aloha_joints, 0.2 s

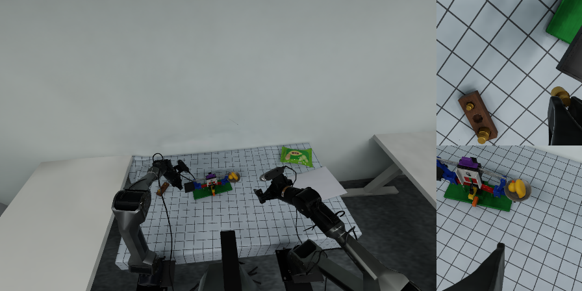R joints 27 51 -45 -1 46 2, 229 -187 325, 62 28 -73, 41 -91 1, 91. L joints -7 109 -71 -8 48 50, 379 230 124, 11 -12 -99, -80 -60 -2, 9. Camera -113 7 984, 66 -1 -75, -5 -100 -3
[-0.114, 1.895, -1.238, -0.138, 0.842, 0.881, 0.09, 0.478, 0.896, -0.791, -0.025, 0.800, 0.029, 0.91]

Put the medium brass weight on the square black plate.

[-0.192, 1.867, -1.270, -0.111, 0.895, 0.889, 0.00, 0.478, 0.896, -0.791, -0.025, 0.800, 0.029, 0.91]
